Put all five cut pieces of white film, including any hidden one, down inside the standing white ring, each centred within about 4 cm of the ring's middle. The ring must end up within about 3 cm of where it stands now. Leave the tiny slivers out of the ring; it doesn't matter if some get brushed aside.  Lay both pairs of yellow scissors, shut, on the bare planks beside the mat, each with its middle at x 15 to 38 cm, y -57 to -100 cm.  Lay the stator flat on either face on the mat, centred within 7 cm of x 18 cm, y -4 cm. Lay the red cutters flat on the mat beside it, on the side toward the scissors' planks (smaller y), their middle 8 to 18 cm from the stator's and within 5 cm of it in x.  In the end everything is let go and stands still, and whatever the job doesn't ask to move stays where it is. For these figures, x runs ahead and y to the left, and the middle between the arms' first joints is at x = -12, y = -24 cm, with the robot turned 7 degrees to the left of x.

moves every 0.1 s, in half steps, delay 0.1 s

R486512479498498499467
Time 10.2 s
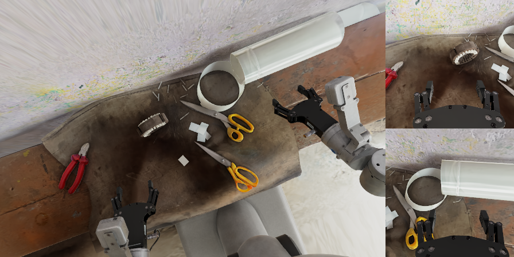C585 R561646283461561569588504547070e618593165 L465643225484557581598498521070e493575101

R473526460497496497467
R451548423487484488477
R436560398479474479495
R428562389472466474500
R428558391469462471500e515518545
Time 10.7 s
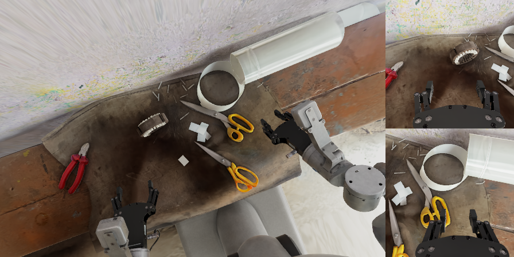C585 R551657266460572556581499558038e619592165 L465643225484557581598498521070e493575101

R427556399472460470500e503530562
R428560404474460471500
R431564413476466476500
R436564425481472479500
R453552449489482488500
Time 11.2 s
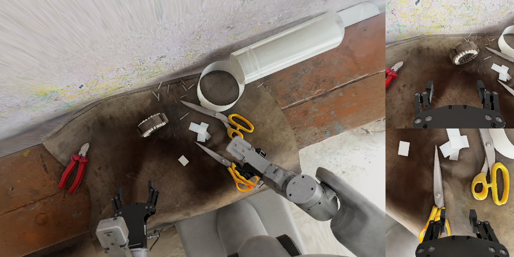C585 R534673240469592523558499581038e617599177 L465643225484557581598498521070e493575101

R468538475495492496500
R488520492
R494506498
R497500501
hold
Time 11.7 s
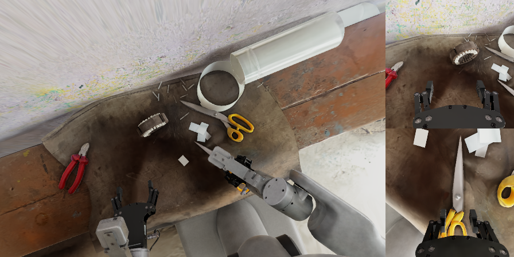C585 R529680235471594518553500585038e612601180 L465643225484557581598498521070e493575101

R497504501
R495510503
R494510505
R494510505
R494512505
R496510505
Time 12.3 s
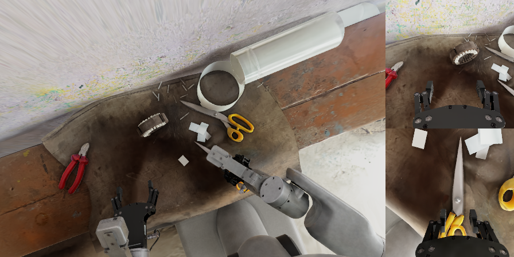C585 R528682235471594518553500585038e610602181 L465643225484557581598498521070e493575101

R496510505
R494510505502498501500
R496510505
R496510505
R496512505
